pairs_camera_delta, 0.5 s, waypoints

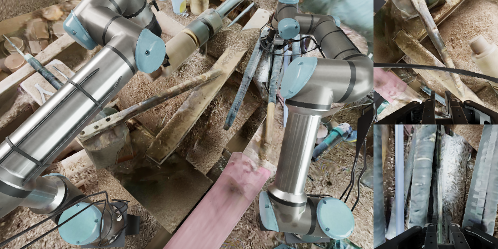R 438 -379 1173, 8 42 90, -98 -14 15, 18. L -70 -211 737, 29 36 89, -18 -89 42, 21. Camera 968, -2 -42 -91

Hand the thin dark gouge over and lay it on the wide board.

R: position x=+1 y=+3 z=+6 rotation rx=+0.0 ry=-0.7 rz=+0.3 grip=+1 | L: rotation rx=+0.0 ry=-0.1 rz=+0.0 grip=-1
